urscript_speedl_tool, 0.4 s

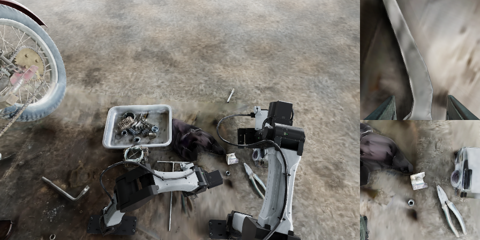R 263 658 349, -1 89 45, 100 2 -1, 98. L 43 958 260, -10 97 24, 95 2 32, 44. Camera 972, 0 84 55, 100 1 0

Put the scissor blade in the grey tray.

speedl(in_tool([0.000, 0.000, 0.000, 0.00, 0.00, 0.00]), a=5) # right
rq_move(0) # right
speedl(in_tool([0.001, 0.001, 0.000, 0.00, -0.01, 0.00]), a=5) # left
rq_move(255) # left
